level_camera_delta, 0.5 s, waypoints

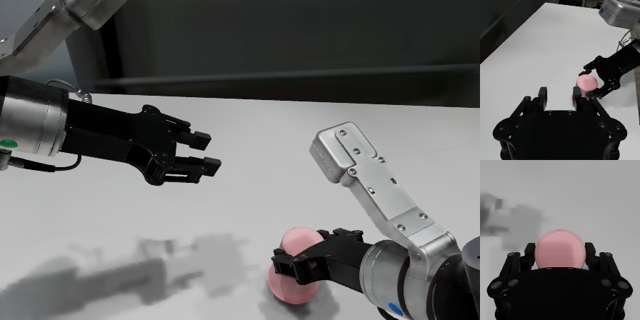R 94 387 247, -33 71 62, 89 1 46, 55. L -27 271 283, 84 47 27, 31 0 -95, 32. Camera 483, 3 70 71, 100 -5 0

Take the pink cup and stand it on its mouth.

R500516498501500498494 L500500500500500500501
